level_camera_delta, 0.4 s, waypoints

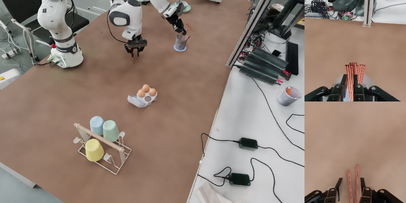R -68 813 961, 0 100 0, -96 0 -27, 36. L 280 740 1144, 72 67 -18, -26 2 -97, 15. Camera 871, 5 82 58, 100 -6 0

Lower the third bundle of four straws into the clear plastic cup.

R500500500500500500501 L498508493498501499499
